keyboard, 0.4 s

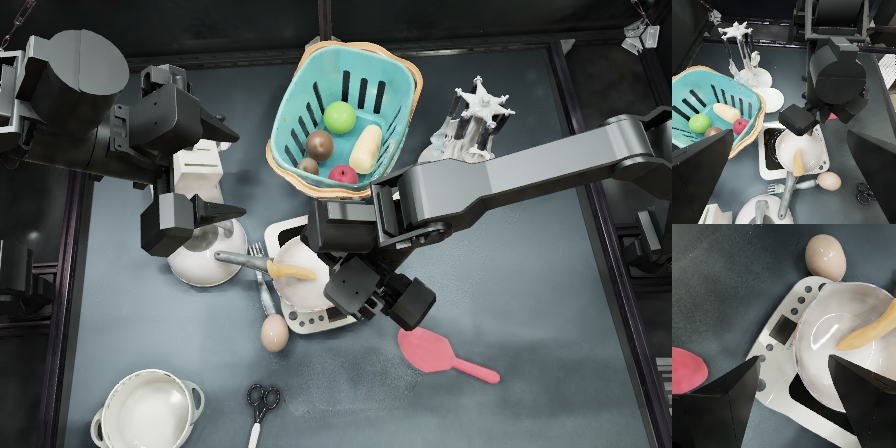R 16 736 214, -31 94 -14, -76 -16 63, 51. L -113 511 274, 76 64 11, 15 -1 -99, 86. Camera 823, 0 92 39, 100 1 0

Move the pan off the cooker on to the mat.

R> a9 f18 s3 k1 x16
